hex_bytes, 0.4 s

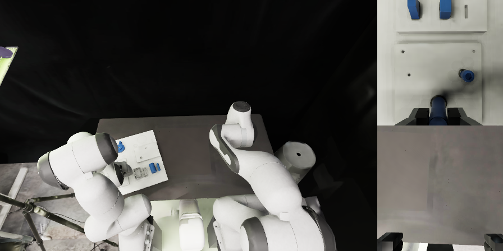R 213 897 522, 1 100 1, 100 -1 8, 78. L -408 1157 417, 0 100 0, 94 0 33, 17. Camera 1208, 1 82 57, 100 -1 0

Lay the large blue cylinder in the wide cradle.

8008008008008008000008087FD7FE800800800AB2
